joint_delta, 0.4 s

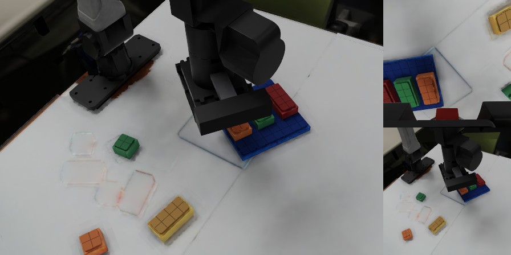R joints -7 94 69 -66 0 29, 241 -6 90, -3 0 -100, -59 -81 1, 28. Camera 557 -349 605, -45 42 -79, 78 61 -12

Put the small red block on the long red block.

R592577593492496564493
